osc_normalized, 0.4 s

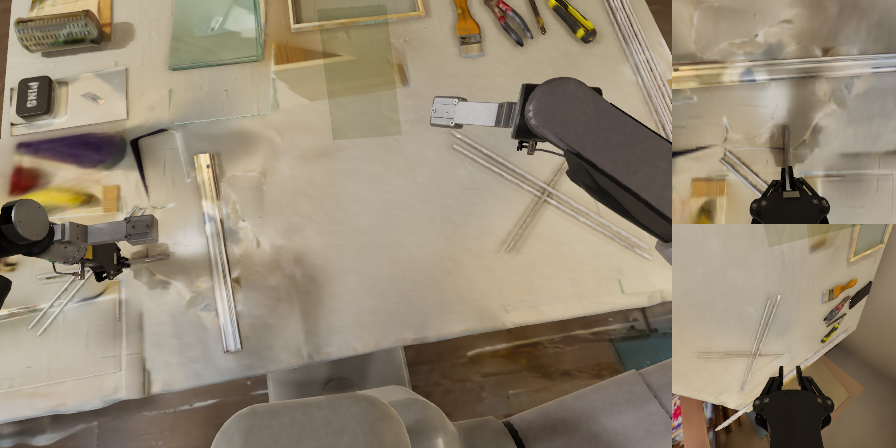R 450 -389 200, 38 -42 -83, 81 -28 51, 22. L 380 372 9, 0 -9 -100, -100 -1 0, 5. Camera 154 -23 796, 29 -4 -96, -16 -99 -1

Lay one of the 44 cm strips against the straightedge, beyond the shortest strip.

[0.000, 0.000, 0.000, 0.000, 0.000, 0.000, 0.41, 0.000, -0.001, 0.145, -0.041, -0.007, 0.000, 1.00]
